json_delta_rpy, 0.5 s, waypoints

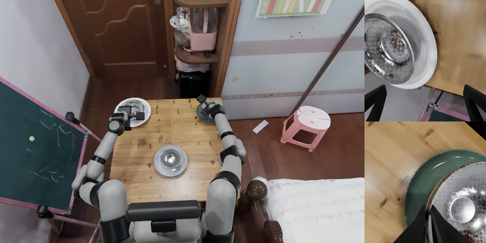R 660 -211 66, 46 27 -84, 64 -76 11, 7. L 594 237 123, 41 -1 -91, -91 0 -41, 89. Camera -124 -42 1148, 56 -2 -83, -5 -100 -1

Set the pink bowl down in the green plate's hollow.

{"right": {"position": {"x": -0.9, "y": -2.3, "z": 1.9}, "rotation": {"roll": -0.2, "pitch": 0.0, "yaw": -0.1}, "grip": 0.29}, "left": {"position": {"x": -0.1, "y": 0.0, "z": 0.0}, "grip": 1.00}}
